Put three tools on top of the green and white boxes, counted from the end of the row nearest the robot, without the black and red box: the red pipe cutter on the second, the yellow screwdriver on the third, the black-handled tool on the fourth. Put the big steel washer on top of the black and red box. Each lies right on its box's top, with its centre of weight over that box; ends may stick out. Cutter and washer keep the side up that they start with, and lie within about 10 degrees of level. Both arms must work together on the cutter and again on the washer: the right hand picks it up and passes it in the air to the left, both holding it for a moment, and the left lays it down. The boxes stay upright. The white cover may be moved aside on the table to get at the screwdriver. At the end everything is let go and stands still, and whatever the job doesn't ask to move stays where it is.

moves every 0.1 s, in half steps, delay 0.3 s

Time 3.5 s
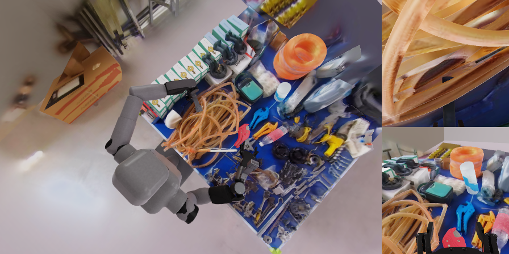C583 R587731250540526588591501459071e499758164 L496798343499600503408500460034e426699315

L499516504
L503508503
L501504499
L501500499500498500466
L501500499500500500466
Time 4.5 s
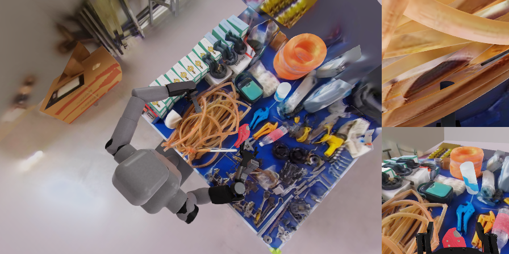C583 R587731250540526588591501459071e499758164 L496805343498600503408500460024e429702314

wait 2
R506502487499504501500 L500500500500506500490
R511506475499508501500 L499500501500512500490
R525512442497518503500 L497498503500526500490
R537520417495526506500 L496496504500538500490
R547526394493532507500 L493494507500552500490
R549526386493534507500 L492494512501560499490
R552528383492536509500 L494490513501554499490
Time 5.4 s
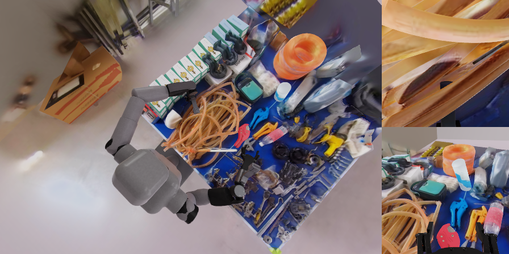C583 R592733240549529582586502449071e496758163 L495805342499600503403499477024e429701314

R552526383492536509500e489496479 L492488512500548500490
R551526381493534507500e495496479 L496484510501534501490
R551528381490534508500 L499480507503522500490
R548530381492536509500 L504454501501510499490
R546528383495536509500 L503430500
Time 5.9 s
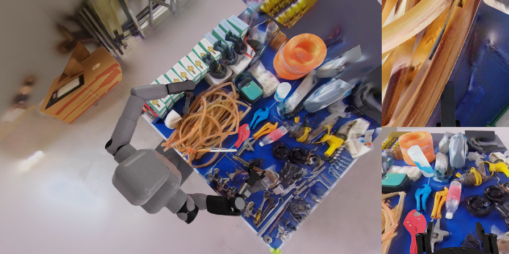C583 R605740211569538562566504425071e493758160 L493804344500600503403499523024e428697315

R543532380495538509500 L509398502
R541534380495538509500 L510378501
R537538385496538510500 L513370501
R535540384499538510500 L511372502
R531540385499538510500 L499398513501490499490
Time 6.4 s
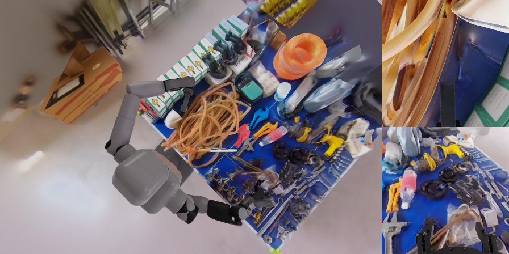C583 R617748180581547534537503407071e494758160 L494785343499600503404499527024e424688317

R528542382499540510500 L487422523501482499490
R524544384501540511500 L465458541501466499490
R521548384502540510500 L453478555501452499490e470468500
R518550387502540510500 L435492566501442499490e469472499
R514554389503542511500 L426494582504436501490
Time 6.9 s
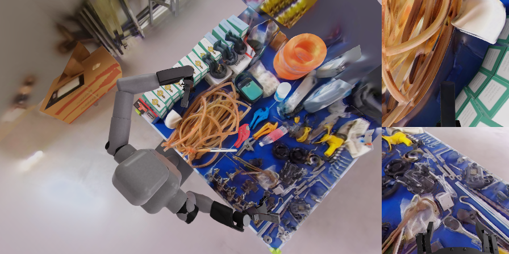C583 R624760149583556503502503400071e499758165 L492763347500600503401499513024e418678317

R511554389505542510500 L423498582500432500490
R510556390505540510500 L425500577500432500490
R510558390505540510500 L434502567500442500490
R510556390505542510500 L445502555500452500490e493494499
R511552402505538510500 L464512537500468500490e501492499
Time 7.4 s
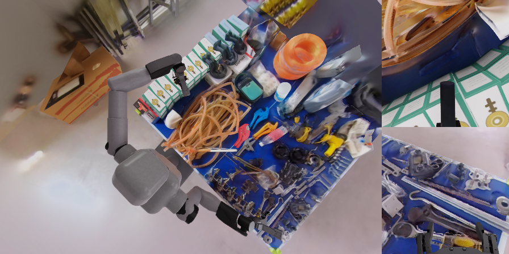C583 R627774119573564474465502406071e511756171 L475763364498600503410500457024e412675318

R512546412505534507500 L473520530503480503490
R508532437504524504500 L489526512501490501490
R505522464503514503500 L496530504
R503508481501508501500 L499518501500500500514
R501502496 L499504501501500499512
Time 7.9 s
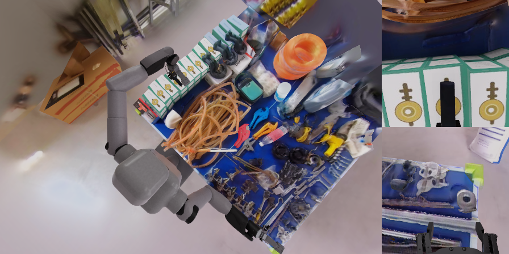C583 R628786095556569455438500422071e525751172 L466767373497600502424499435024e410676318

L499500501501500499511
hold
hold
hold
hold
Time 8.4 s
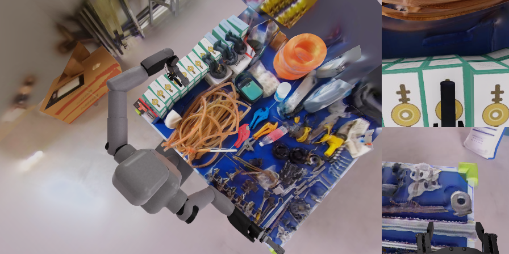C583 R629787093555570454435501424071e529749172 L466769373498600502425500434034e410677318

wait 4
L500486500
L501472499
L511454488499506499500
L520446478497510497500
L538462446493524496496
L549484415490538496500
L557496392487548494492
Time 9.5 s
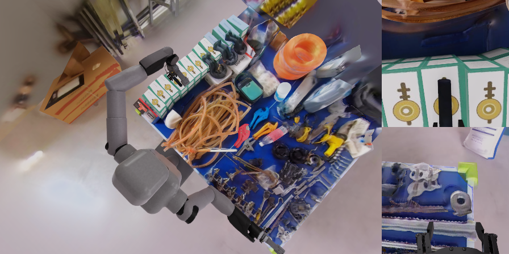C583 R629787093554570454435501424071e529749172 L467762371497600501423499437035e409674318

L561498388485550492494e512478495
L562500386487550494491e524478495
L558502385487552496494
L554524387488552495492
L550544391491550492495
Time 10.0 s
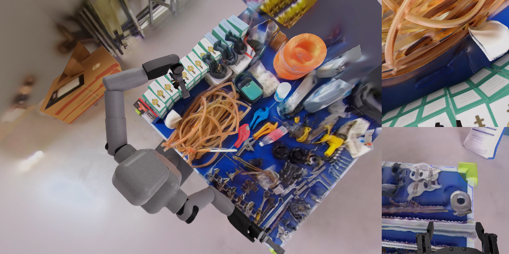C583 R629787093554570454435501424071e529749172 L480761345501600491404498472025e410671317

L529576405495546493500
L519596420501540493500
L505602435503532494500
L501596442501528496500
L498568460500518497500
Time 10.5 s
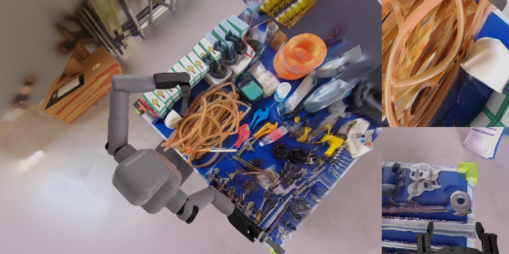C583 R629787093554570454435501424071e529749172 L490772324502599486401503510018e416673317

L497542470499512499500e503532503
L501518487501506499500e497520503
L504504490
L504498496
L504498498
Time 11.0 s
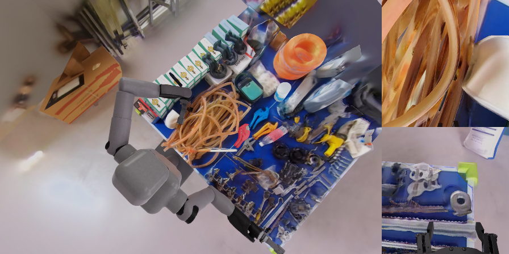C583 R629787093554570454435501424071e529749172 L490790314503599488404506528018e420681318

L503498500
L503498500
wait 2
L503500500496506499500
L503504500493512496500
L503510503490520493500
L503514503487528494500
L502510504493516496500
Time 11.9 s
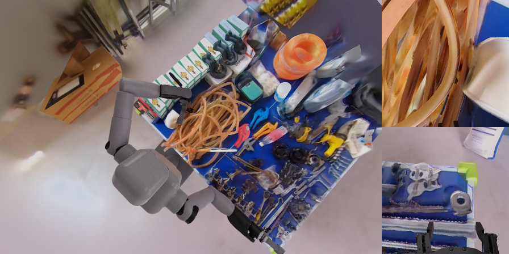C583 R629787093554570454435501424071e529749172 L491791313504599485406509533018e420682318

L503510503491516495500
L504512501485526492500
L502510504493516496500
L503510503494514497500
L504512498490522493500
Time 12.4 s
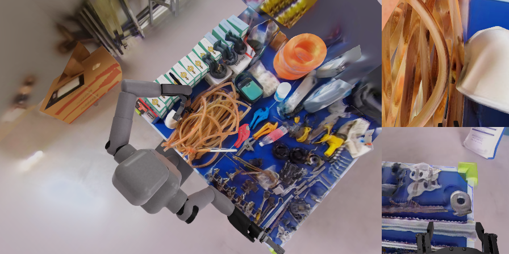C583 R629787093554570454435501424071e529749172 L491793313506596473416519551018e422686317

L501514501491516495500e508530497
L500514500496506499500
L504514496499504499500
L503512494499504499500
L501512496
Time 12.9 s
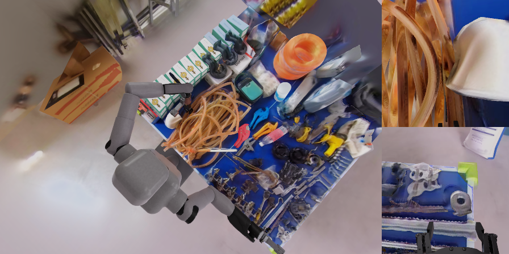C583 R629787093554570454435501424071e529749172 L492796313505594467424525560018e424691317

L500514497
L501514496
L503514494
L503514494
L500500500
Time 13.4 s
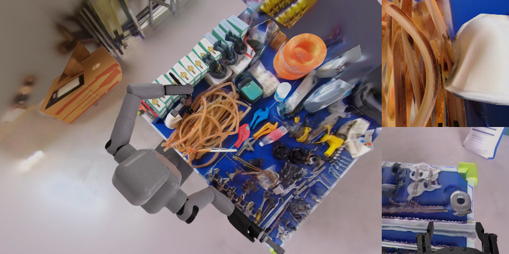C583 R629787093554570454435501424071e529749172 L492799313505594467425525561018e425694316

L500500500
hold
hold
hold
hold
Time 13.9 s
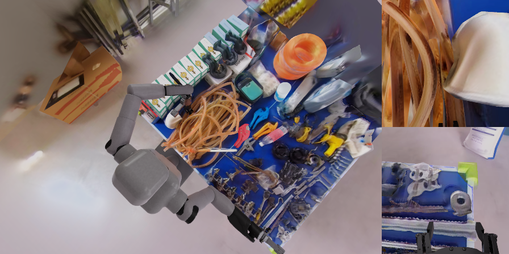C583 R629787093554570454435501424071e529749172 L492800313505594467425526561017e425695316

L500500500500500494500
L500500500497498489500
L497500500491496481500
L496502502487496472500
L494504500487496472495
L494506497487496475495
L497508494491498483500
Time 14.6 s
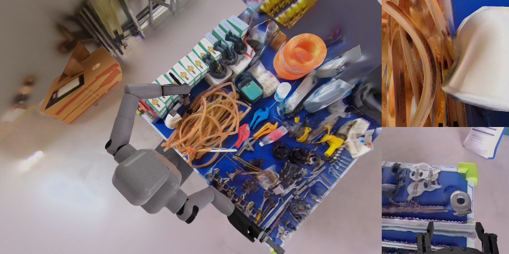C583 R629787093554570454435501424071e529749172 L492800313518591462429539559017e419697317

L498512496497498492500
L501508499e506492503
L501508499e511488502
L501510496
L504508496
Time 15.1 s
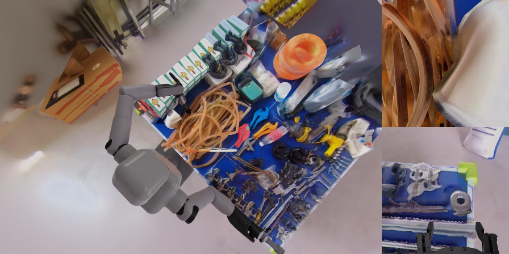C583 R629787093554570454435501424071e529749172 L492802312530585457433551554013e412701317

L503510497
L504512496
L500500500
L500500500
hold
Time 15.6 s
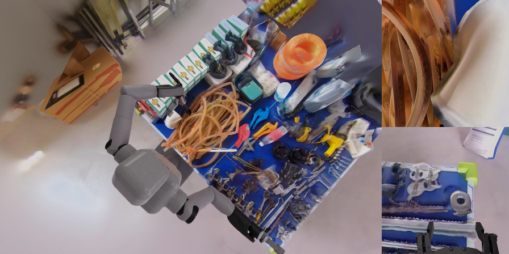C583 R629787093554570454435501424071e529749172 L493804312530585457433551555012e414701317

hold
hold
hold
L500502497498500496500
L498502496497498492500
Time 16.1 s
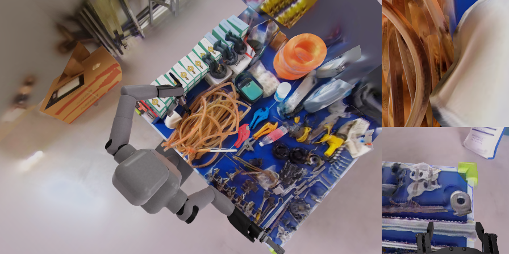C583 R629787093554570454435501424071e529749172 L493804312530585457433551555012e414701317

L500504497497498494500
L501504496
L501504496
L501506496
L501506496e513492501
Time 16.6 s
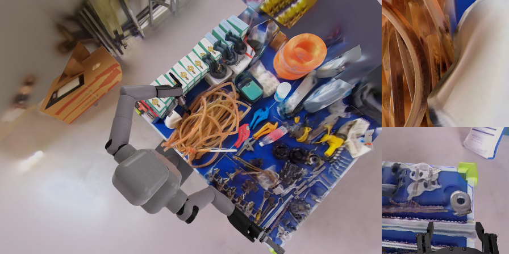C583 R629787093554570454435501424071e529749172 L493804311534583456435554553011e413702317

L503506494e513490501
L500500500500500500500
hold
hold
hold
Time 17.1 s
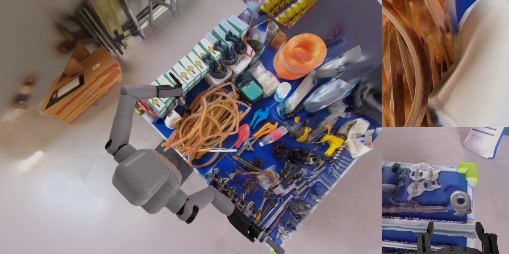C583 R629787093554570454435501424071e529749172 L493804311534583456435554553010e414701317

L500500500500500500490
L500500500500500500490
hold
hold
hold
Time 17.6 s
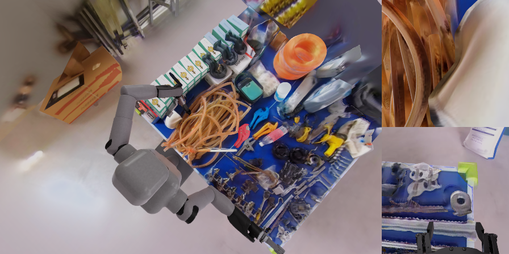C583 R629787093554570454435501424071e529748171 L493805311534583456435555552004e414700317

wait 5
R505508488 L502494507507498501498
R509516478500498500500 L502486513513496501498
R514528461501496501500 L509474529521492503497
R517538445502496504500 L511466542530488508497
R513532450500498503495 L517464550532488513497
R509522463501498501495 L518468551529488516497
R505514483 L514480553524484521497
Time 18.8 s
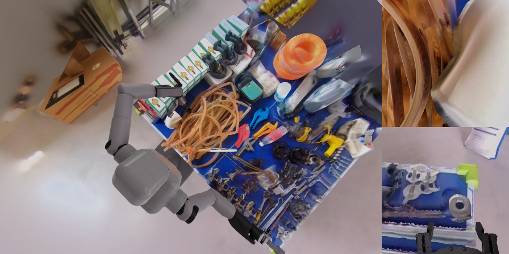C583 R631792087555571455436501423071e530747167 L494802316533589469430546555004e413696318

R501504493 L507488549520482526497
L500498554519480530497
L501502552516478530497
L501510555510480531497
L500518557504480531497
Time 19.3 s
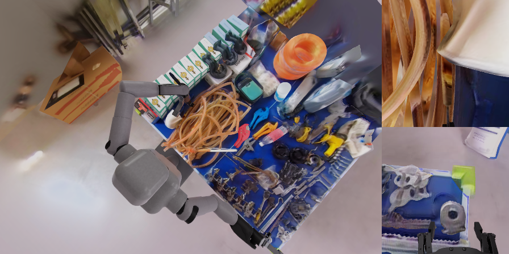C583 R633795081555571456437501422066e533744160 L495797331514599496414514550004e421691317

L498526550497484527497
L501530544491488522497
L500530530491492513497
L502528513490494508497
L500518503494496503519
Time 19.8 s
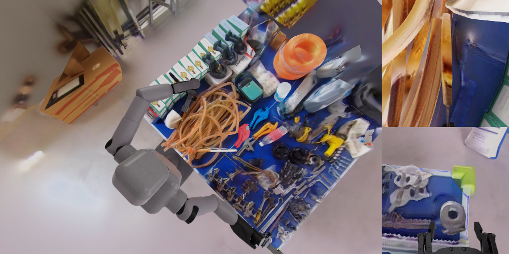C583 R633796081555571456437501422066e533744160 L495801344489599497408491537004e441698309

L501508499499498501519
L501500501499500501515
hold
hold
hold
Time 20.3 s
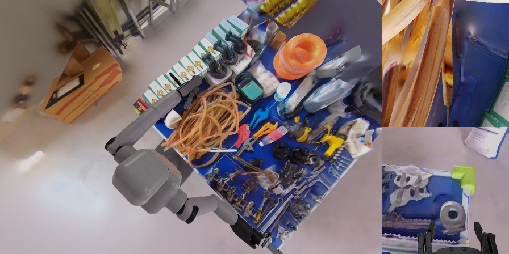C583 R633796081555571456437501422066e533744160 L495805345486599494407489535019e453711298

hold
L500490500
L500480497
L501464487
L496456478498500496500
L481454456497502492505e388404588
L476462440497502489505
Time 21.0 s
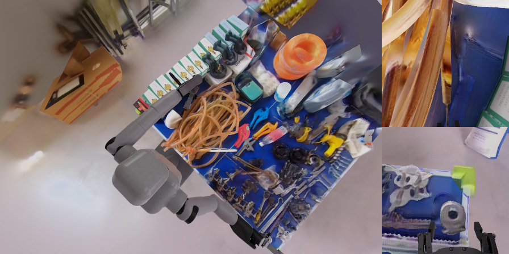C583 R633796081555571456437501422066e533744160 L495802345485599493407488535021e451708299

L480478447495502490500
L487488467498502493500
L495494485
L498498493
hold
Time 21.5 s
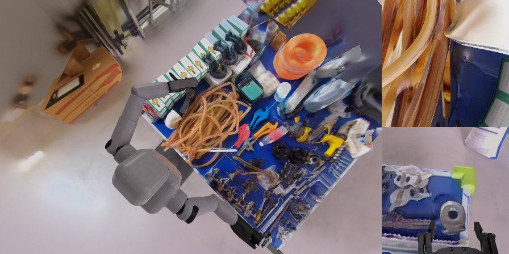C583 R633796081555571456437501422066e533744160 L491795335492599492406495535026e432692314

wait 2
R505510494 L497516500501502496500
R512522489500498500500 L496532499501502490500
R515532486 L490544493500500492500
R513534485 L488550495500500494500
R509530490 L493542493
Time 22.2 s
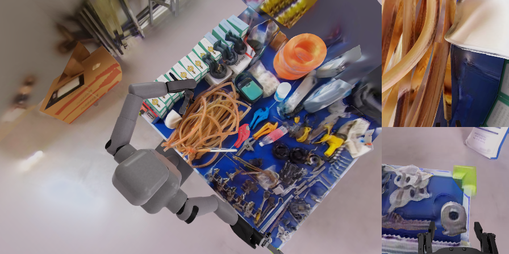C583 R634797081555571457437501422066e534743159 L491796334496600493407498536026e429692316

R505524491 L494532497
R503512494 L499516499
R498502496 L499506499
R499502499499500501460 L500502500500500500474
R499500499499500501460 L500502500500500500474
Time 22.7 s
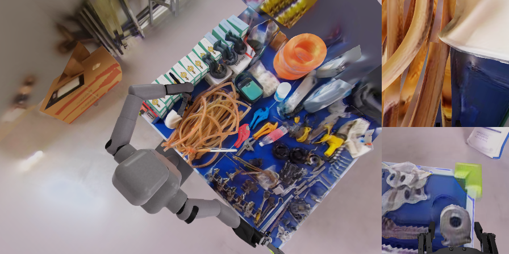C583 R637804078556571457438501421066e536739154 L490805333499600493407502536026e427696316

R500502503500498500460 L499502499501500501486
R500502503500500500460 L499502499501500501486
R499502501500500500460 L500502500500500500486
R499502501500500500460
hold
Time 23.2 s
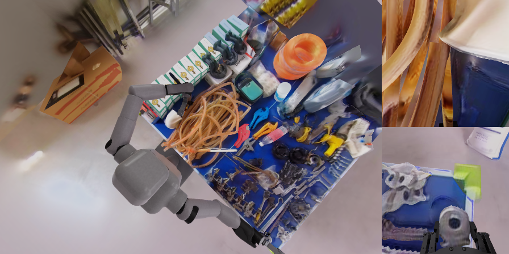C583 R637804078555571457438500421049e537739154 L490805333499600493407502536015e427696315

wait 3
R496488504 L503492508501502501490
R493474507 L507482517504502501490
R494444519499496499490 L514462526510502498490
R493420532499494499490 L517446532512502495490
R496416570497482494490 L516432528508500497490
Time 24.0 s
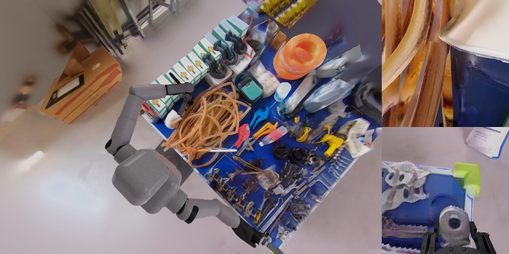C583 R635803079555572457438500421049e534741156 L490805334498600494407501537015e427695316

R501422603497470492490 L512422522503496500490
R498432619497464494490 L512400514501486499490
R498434622496462496490 L506382508501478499490
R498432625494460495490 L503372508500476497490
R495434628495460493490 L503372508501476496490
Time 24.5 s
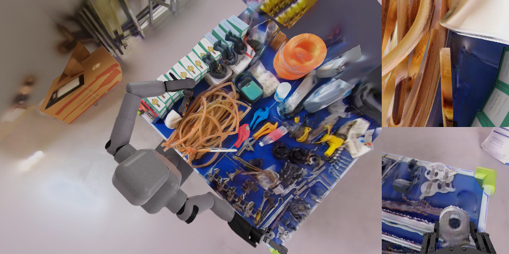C583 R634786101564571470455503411049e525749163 L492788339498600500406498533015e425686316

R491436626495460493490 L484402518501472496490
R488440629496460496490 L467430524500468497490
R481446631496458496490 L431464543497458497490e441468500
R476448632497456494490 L412484555497450494490e428474499
R467456629496456496490 L390498568499442499490
